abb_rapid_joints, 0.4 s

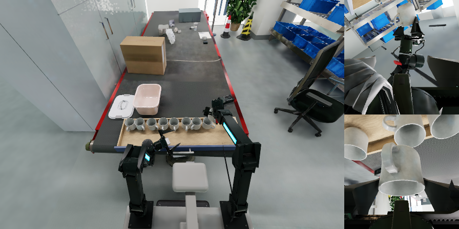R joints 7 117 102 -32 14 21, 553 -225 216, 67 -17 -72, 31 95 6, 78. L joints -6 112 34 86 58 22, 370 55 204, 43 -90 7, 78 41 47, 87. Camera -66 53 959, 64 3 -77, 1 -100 -3
T_ROB_R: MoveAbsJ [6.5,117.3,101.6,-32.3,14.1,20.6], vmax, fine, tool0;
T_ROB_R: g_MoveTo 77.7;
T_ROB_L: MoveAbsJ [-6.1,112.2,34.1,85.9,57.7,21.8], vmax, fine, tool0;
T_ROB_L: g_MoveTo 86.9;

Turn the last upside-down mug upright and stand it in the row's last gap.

T_ROB_R: MoveAbsJ [1.7,140.9,133.7,-55.1,23.4,37.3], vmax, fine, tool0;
T_ROB_R: g_MoveTo 36.0;
T_ROB_L: MoveAbsJ [-3.4,112.3,32.4,87.4,61.3,20.9], vmax, fine, tool0;
T_ROB_L: g_MoveTo 88.0;
